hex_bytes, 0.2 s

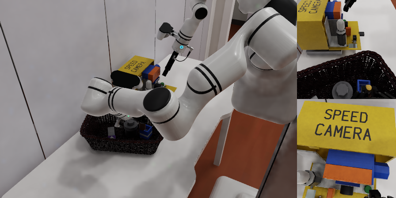R 74 607 1044, -36 93 11, 29 0 96, 0. L -26 615 728, 31 75 58, 88 0 -47, 13. Camera 731, 0 58 81, 100 0 0

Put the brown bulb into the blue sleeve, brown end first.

800800800800800800FFF83180482C7EF7E97FCFFF
